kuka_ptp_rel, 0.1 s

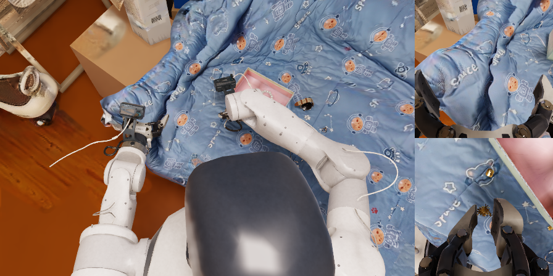R joints -29 -73 12 -75 -27 39 72, 505 -26 78, 29 9 -95, 31 -95 1, 17. L joints 111 -80 -89 -121 78 -2 -27, 459 247 195, 95 -13 -28, -13 -99 0, 126. Camera -5 43 1239, 34 1 -94, 4 -100 0

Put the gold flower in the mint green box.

R: PTP_REL {A1 0.07, A2 0.05, A3 -0.03, A4 -0.16, A5 0.03, A6 0.08, A7 0.03}
R: GRIP(0.0)
